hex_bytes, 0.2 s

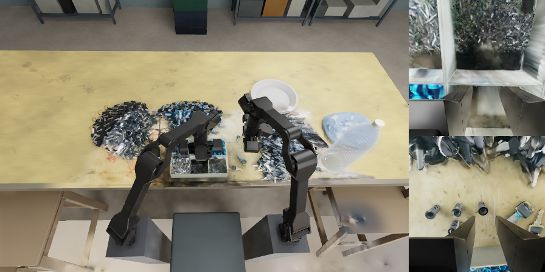R 214 840 501, 1 100 -4, -6 -4 -100, 23. L 1 885 456, 0 100 -8, -100 0 -4, 28. Camera 908, 2 85 53, 100 -2 0

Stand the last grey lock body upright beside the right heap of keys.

7C18AE7AF93E6AF883B987B980C7D48077D758DB9D
